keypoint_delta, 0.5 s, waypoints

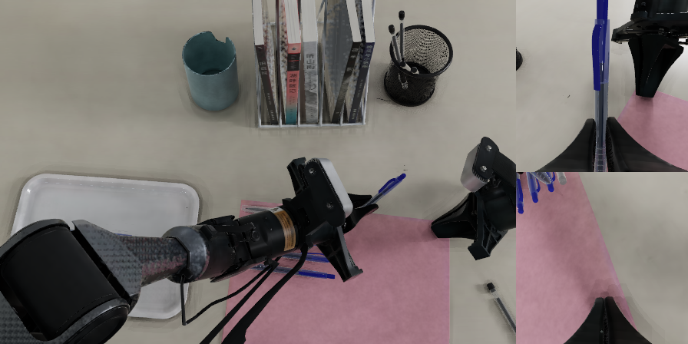R 239 839 283, -69 72 -4, 41 44 80, 0. L 122 780 293, 81 44 39, 40 6 -91, 8. Camera 853, -2 92 40, 100 2 0

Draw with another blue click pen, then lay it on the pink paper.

R501503499503504500503503500 L509528502501492504507495490
